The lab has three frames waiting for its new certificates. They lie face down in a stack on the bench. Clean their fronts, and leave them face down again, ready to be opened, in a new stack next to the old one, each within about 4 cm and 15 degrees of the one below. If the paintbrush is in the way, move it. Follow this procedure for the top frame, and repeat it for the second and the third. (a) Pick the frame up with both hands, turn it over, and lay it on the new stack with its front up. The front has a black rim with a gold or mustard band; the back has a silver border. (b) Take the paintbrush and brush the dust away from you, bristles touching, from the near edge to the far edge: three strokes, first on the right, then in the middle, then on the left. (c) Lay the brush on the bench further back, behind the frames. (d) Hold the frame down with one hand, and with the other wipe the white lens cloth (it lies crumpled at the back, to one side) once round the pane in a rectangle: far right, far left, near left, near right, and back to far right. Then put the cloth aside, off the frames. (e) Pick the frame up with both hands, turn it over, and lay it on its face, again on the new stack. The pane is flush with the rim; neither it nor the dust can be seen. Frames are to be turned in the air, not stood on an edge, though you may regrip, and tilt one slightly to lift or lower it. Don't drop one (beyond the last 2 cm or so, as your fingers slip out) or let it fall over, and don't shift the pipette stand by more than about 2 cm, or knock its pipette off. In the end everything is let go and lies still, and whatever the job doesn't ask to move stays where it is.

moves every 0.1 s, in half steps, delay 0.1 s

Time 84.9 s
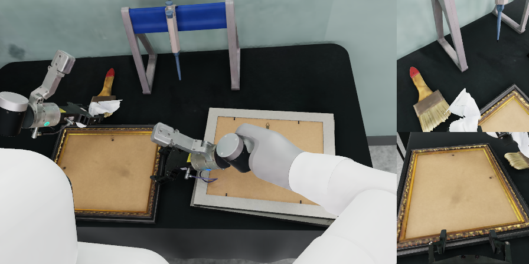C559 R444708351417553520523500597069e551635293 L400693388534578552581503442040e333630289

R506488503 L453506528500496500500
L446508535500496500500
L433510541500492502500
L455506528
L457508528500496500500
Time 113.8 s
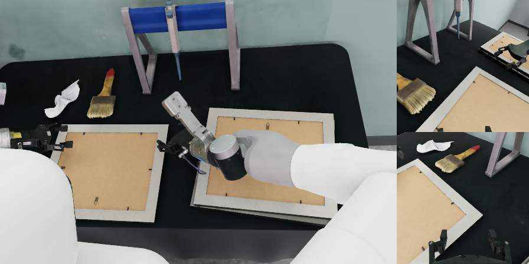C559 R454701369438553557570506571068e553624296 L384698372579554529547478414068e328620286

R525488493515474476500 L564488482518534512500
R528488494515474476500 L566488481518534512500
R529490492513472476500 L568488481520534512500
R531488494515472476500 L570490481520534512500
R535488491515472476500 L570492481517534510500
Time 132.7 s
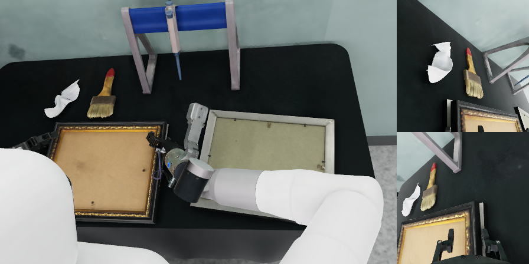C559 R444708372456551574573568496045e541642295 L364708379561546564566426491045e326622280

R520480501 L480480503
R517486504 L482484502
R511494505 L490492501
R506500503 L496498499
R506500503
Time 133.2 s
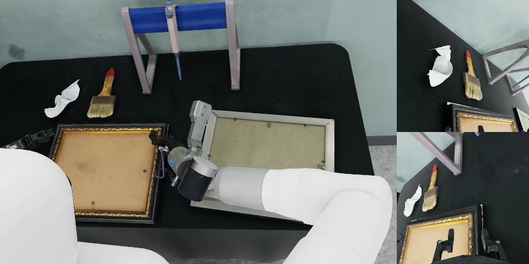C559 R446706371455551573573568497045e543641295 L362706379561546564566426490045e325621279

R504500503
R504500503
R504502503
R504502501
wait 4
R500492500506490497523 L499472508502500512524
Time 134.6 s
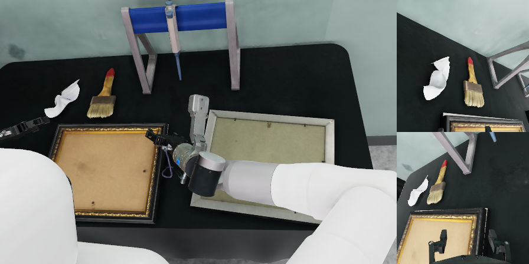C559 R447702371448548570577563514068e547636295 L362695384549559565581441492068e323613276

R507484491511482493500 L553472552503502520500
R507486489511482491500 L556486555503502522500
R506484487509482491500 L566490556503502522500
R505488491505488495500 L548490540502502514500
R507490491507488495500 L549498538502502512500
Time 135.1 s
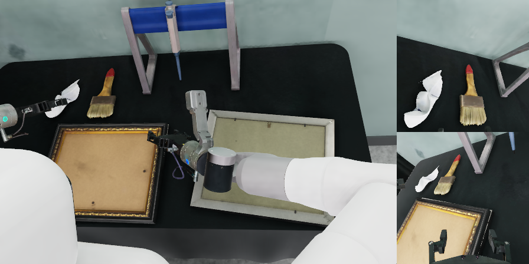C559 R449698369440546566577555531068e552631294 L373691396536567564591459492068e326617284

R508490485509482493500 L546508546501500520500
R512488482509482493500 L563508552501502520500
R509490489507488495500 L545502538502502512500
R510492485507486493500 L541510537502502516500
R511490478509482491500 L540522545501500524500
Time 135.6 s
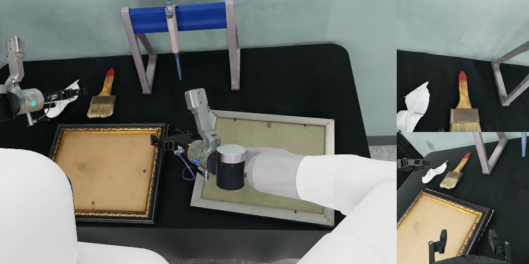C559 R451696365434545560575548545068e556627292 L383693406526572564596473492068e334623295

R518490480511482491500e522486481 L561524547499502524500
R520488471513476490500e525484477 L550532540500502530500
R528486464515472490500 L539538533501502536500e569534550
R531488462515474488500 L526526517499502522500e544526527
R530492464511478489500 L519508504
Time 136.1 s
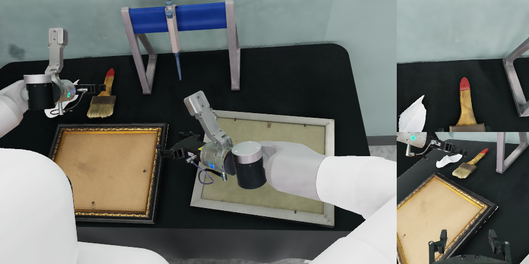C559 R456693358426545551567535566068e561622288 L393701415506576564600499491068e347629307

R520494471509482493500
R517496478507486495500
R513498478505490495500
R512498482505492495500
R510498485503492496500
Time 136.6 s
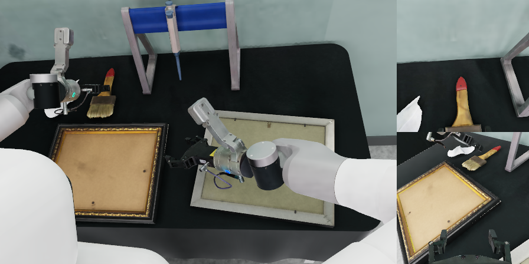C559 R461692352423546544559526577068e565618283 L394702416506577564600500491068e349631308

R508498487504492498500
R508498487504494498500
R508498487504494498500
R506498487504494498500
R503498494
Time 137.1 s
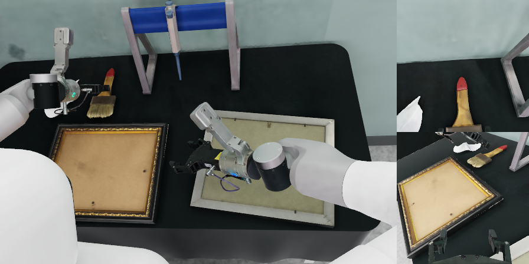C559 R464692348422547540555522581068e567616281 L393702416505577564600500491068e349631308

hold
hold
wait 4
L502504530
L506508560
L505506554
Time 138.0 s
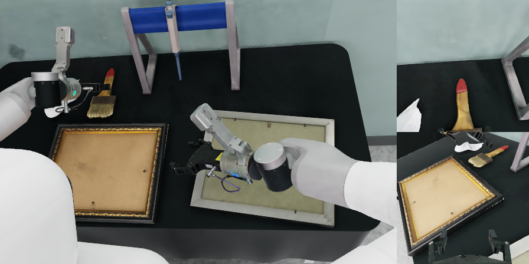C559 R464691348421547540554521581068e567616281 L394703419506577564600500491068e352631310

L504520550500498500500
L501536554
L501530542
L499540526500496502500
L499558520
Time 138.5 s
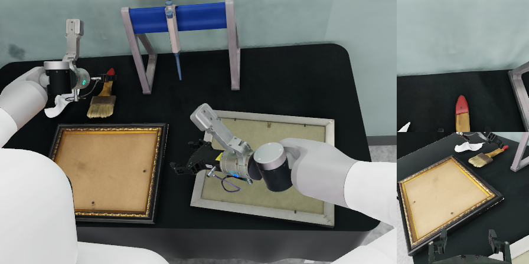C559 R464691348421547540554521581068e567616281 L395709431505577564600500492068e366632318

L502552512
L496532502500498500483
L496516502500500500483
L498512498500500500460
L500504500500500500460
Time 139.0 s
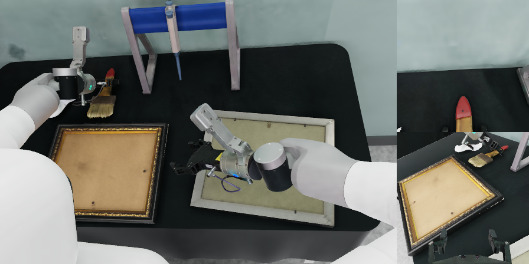C559 R464691348421547540554521581068e567616281 L395717433505577564600500493049e376635320

L500500500500500500460
L498500500500500500465
L498500500500500500465
L498500500500500500465
L503454492508510499490
L510408483516520500490
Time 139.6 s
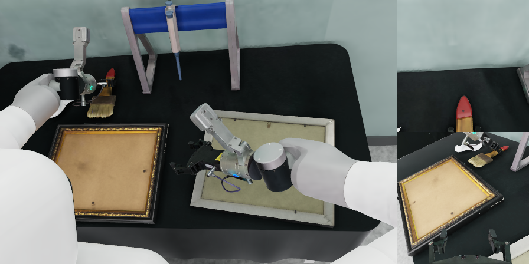C559 R464691348421547540554521581068e567616281 L396716433505576565600500491036e374634319

L513394462520522497490
L527404444520522497490
L519448459512514498490e440498459
L504482485e482508482
L499500496
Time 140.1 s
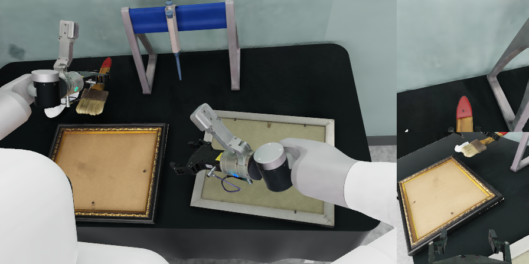C559 R464691348421547540554521581068e567616281 L399697425516567573597502477036e351630310

hold
hold
L514474466508504497490
L531450427514510496490
L536458417512512496490
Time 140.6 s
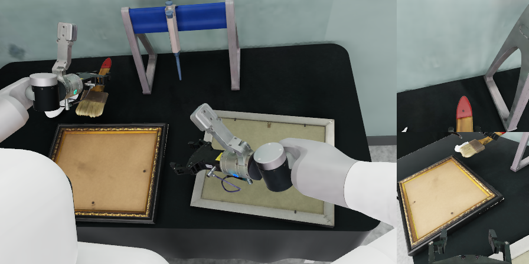C559 R464691348421547540554521581068e567616281 L401694420518564575597502475036e348631307

L531472427510508497490
L527478432510506497490
L518486455506504497490
L516490456506504497490
L521486445508504497490
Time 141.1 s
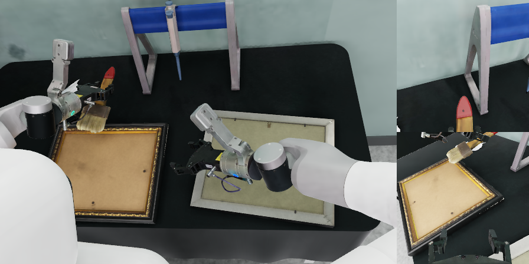C559 R464691348421547540554521581068e567616281 L408687405525557578595502469036e338629298

L527488430508504497490
L518494451
L518498451504502498490
L521492441508502497490
L529496426506504497490
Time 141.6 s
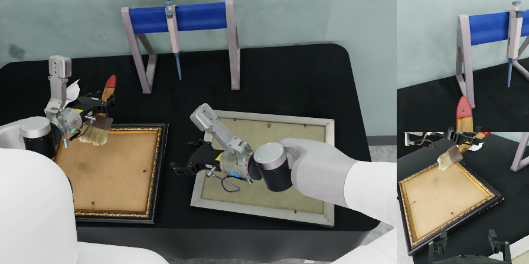C559 R464691348421547540554521581068e567616281 L413683392527551582595501468036e334628292

L518500451
L518500451504502498490e493510479
L521496441508500497490e493512475
L529502426507500495490
L518504451
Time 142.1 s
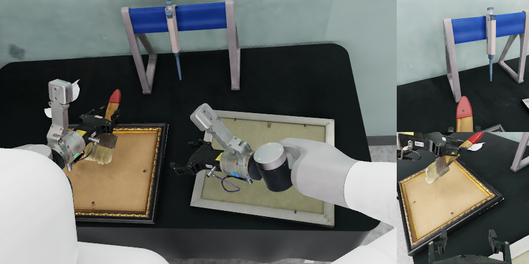C559 R464691348421547540554521581068e567616281 L418682377529545585594502467036e331629287

L517508447502500498490
L519500441508498497490
L528506424506500497490
L520508449
L522510449503500496490
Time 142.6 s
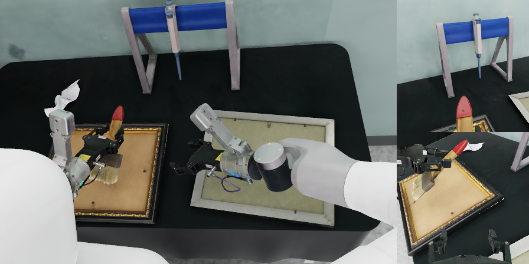C559 R464691348421547540554521581068e567616281 L423682364529539587595502468036e331632283

L521508441511496494490
L530520421507496493490
L521516447
L520524451509492495490
L517530447519484493490
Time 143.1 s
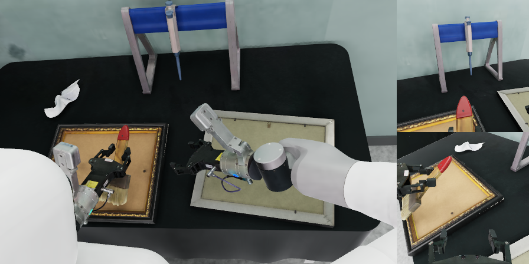C559 R464691348421547540554521581068e567616281 L427683351526530592596501472036e334639281

L521546445509490493490e537570459
L514546480e523544461
L501550508
L495530539500492500490
L490510564502486500490
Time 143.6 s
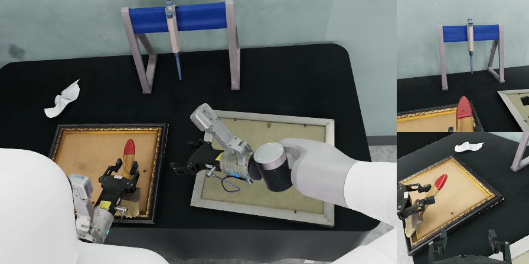C559 R464691348421547540554521581068e567616281 L430692346521523595598500478036e341651275

L489496574504482499490e530530498
L489494574504482499490e535534491
L489500570502482500490
L489500570502482500490
L489496574504482499490
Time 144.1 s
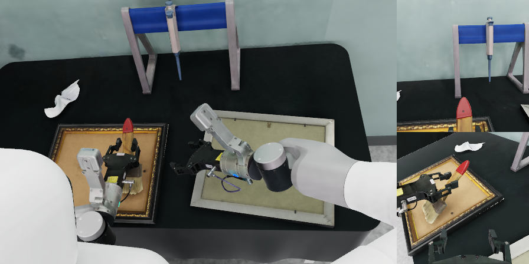C559 R464691348421547540554521581068e567616281 L427693364507521598600500493036e349657277

L490494576504482499490e545530506
L489496572504482499490e549530502
L487500570502482498490
L487500572502482500490
L489494574504482499490
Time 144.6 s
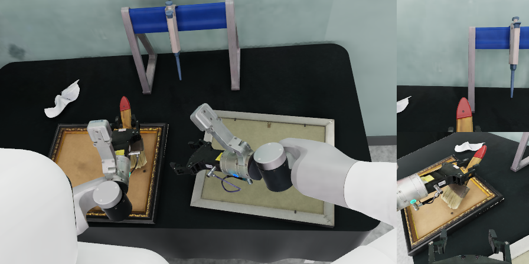C559 R464691348421547540554521581068e567616281 L424693382492518598600500508036e361663280

L491496572504482499490e563520518
L489496574504482499490e567518518
L487500570502482500490
L489498572502482500490
L491494574504480499490
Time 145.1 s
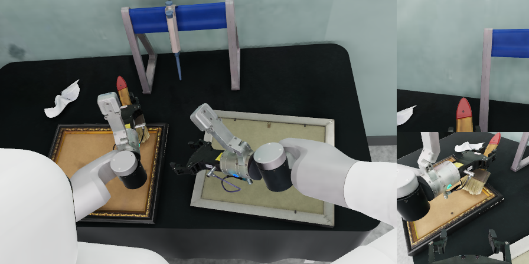C559 R464691348421547540554521581068e567616281 L421692400477515596597501524036e374666287

L491494572504482499490
L492472513500504500490e491502491
L490450457496526501490e412508447
L480466426496524499490
L480484424498516498490
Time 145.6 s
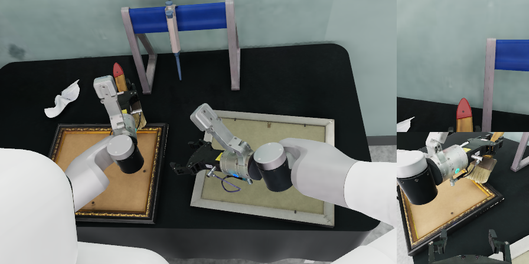C559 R464691348421547540554521581068e567616281 L419686404479515597598501521036e374665288

L488496425496516501490
L492500451496512501490
L491502449498510500490
L492502437498510500490e457492449
L490506425498512500490e450486442
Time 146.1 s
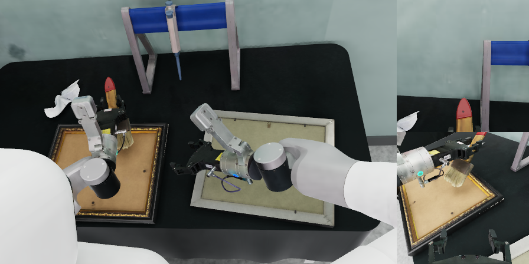C559 R464691348421547540554521581068e567616281 L415684388490517598599501510036e358663277

L491506449498508498490
L490506451498508500490
L490504437498512500490
L488510425496514501490
L491508449498508500490
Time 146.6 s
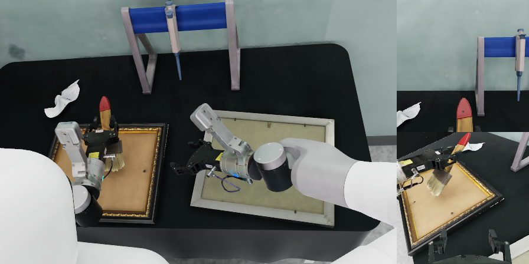C559 R464691348421547540554521581068e567616281 L413685373499518598600501501036e348659266

L493510448498508500490
L492512437498512500490
L488518425496516501490
L491512449496510501490
L494520450496516501490
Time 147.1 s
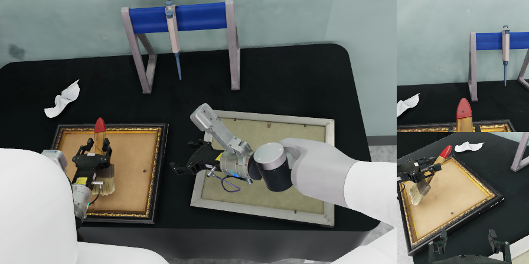C559 R464691348421547540554521581068e567616281 L410687359508520598600501492036e337650260

L494526442496524501490
L489532443494522503490
L494530472496510501490
L499532494
L502520530502498500490
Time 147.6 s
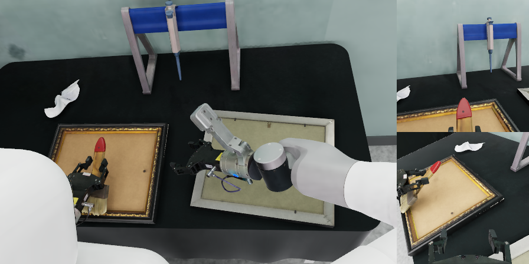C559 R464691348421547540554521581068e567616281 L409693349521522595598500478036e331641258

L502504560
L500496575504494499490
L500494577504494499490e528536516
L502496576504496498490
L498494577504494499490
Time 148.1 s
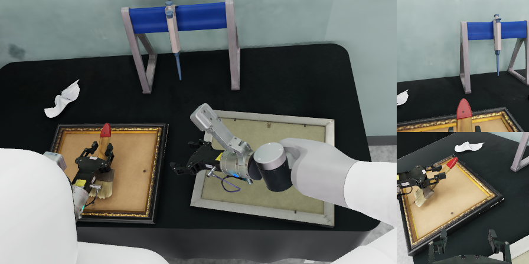C559 R464691348421547540554521581068e567616281 L410695363519521596598500480036e336648261

L500494577504494499490
L502494578504494498490
L500496577504494499490
L500494577504496499490
L502496576504496499490
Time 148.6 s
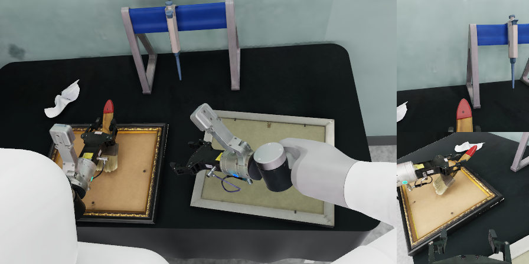C559 R464691348421547540554521581068e567616281 L410695382515518597599501484036e344655269

L500494577504494499490
L502496576502494498490
L500494577504494498490
L502494576504494499490
L502494576
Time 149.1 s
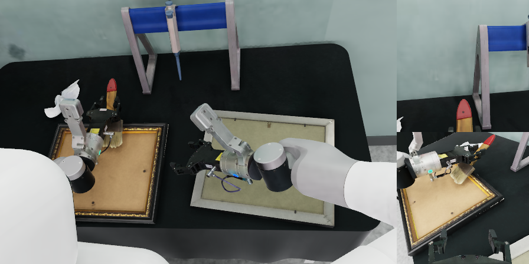C559 R464691348421547540554521581068e567616281 L410695400511516598599500489036e353659278

L502494576504496499490
L499494571504494498490
L502496544
L488472485498502500490
L476450437496508501490
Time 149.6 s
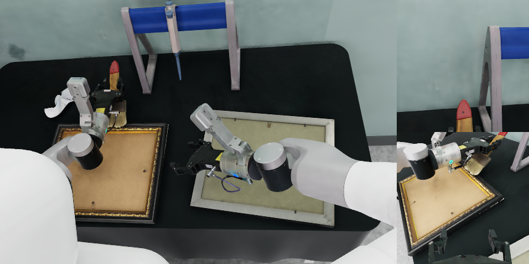C559 R464691348421547540554521581068e567616281 L410693414509514599600500491036e361660287

L479462450
L492490483e488498481
Le505506493
hold
hold
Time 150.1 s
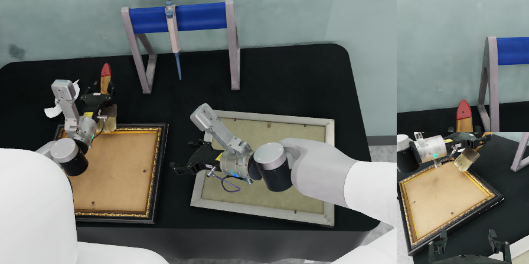C559 R464691348421547540554521581068e567616281 L407688407512516598599500488036e352658280

hold
L492498471
L483494444498502500490
L475496429
L480496452498502500490
L481502450
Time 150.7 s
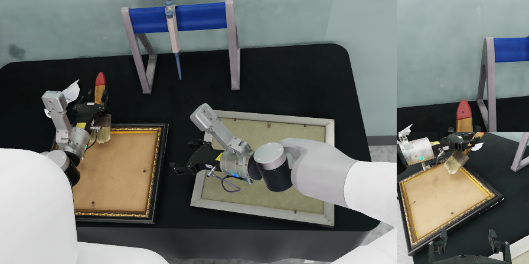C559 R464691348421547540554521581068e567616281 L404687397513517598599500487036e345655274

L478498440498504500490
L475504429
L480502452
L481506450498502500490
L478504440
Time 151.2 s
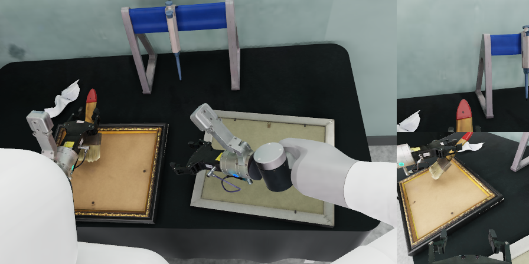C559 R464691348421547540554521581068e567616281 L400687384515518597599500485036e337648266

L475510429496502502490
L484508452
L484506452498504500490
L478506440
L475516429496504502490
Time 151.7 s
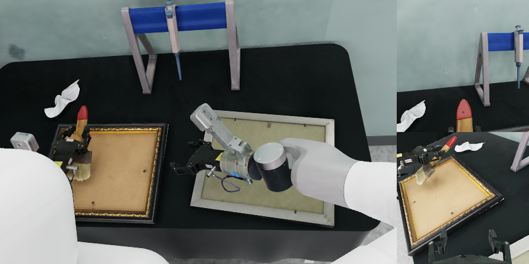C559 R464691348421547540554521581068e567616281 L395688370517519597599500483036e330639260

L484512452
L486518451496504502490
L482524442498506500490
L477534432494506501490
L484524456494504503490
